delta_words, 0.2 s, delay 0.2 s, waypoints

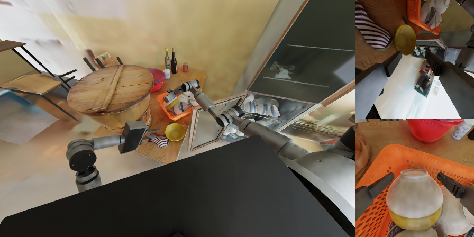R -91 579 665, -42 72 56, 69 -14 71, 87. L -130 495 268, 62 61 49, 48 -79 38, 44. Base. Head -16 54. Camera 698, -1 80 60, 100 1 0

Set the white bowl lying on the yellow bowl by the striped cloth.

R left 9 down 15 away 10 tipleft 1 close 1 L right 0 tipaway 0 open 1 B500500500 E500499
